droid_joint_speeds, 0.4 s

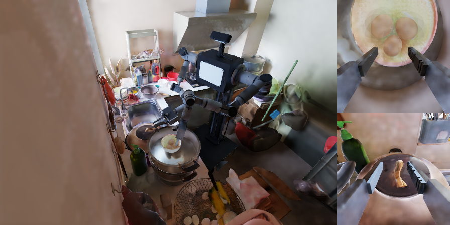R joints 134 -105 -141 -67 -40 76 73, 569 -100 224, 92 -24 -32, -27 -96 -7, 40. L joints -153 -99 129 -55 -31 99 13, 596 182 289, 17 -11 -98, -78 -62 -7, 50. Camera 1115 711 1113, -50 -60 -62, -76 64 0

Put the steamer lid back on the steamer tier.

[0.14, 0.04, 0.06, 0.23, 0.10, -0.19, 0.05, 0.57, 0.20, 0.37, -0.45, -1.30, -0.14, 0.54, -0.17, 0.47]
